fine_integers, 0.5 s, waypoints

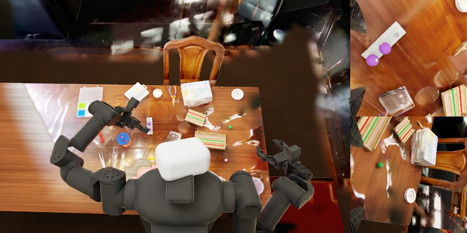R 269 -445 232, 75 31 -58, 38 -93 -1, 92. L 394 208 94, 7 -49 -87, -63 -69 35, 86. Camera -5 8 1345, 35 1 -94, 2 -100 -1
26923,-44521,23180,-25914,-4986,-13297,9240,39370,20807,9368,25105,-8754,3207,8585

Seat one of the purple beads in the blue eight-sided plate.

26923,-44522,23180,-25914,-4986,-13297,9240,39090,20462,8243,25309,-8780,2500,8648
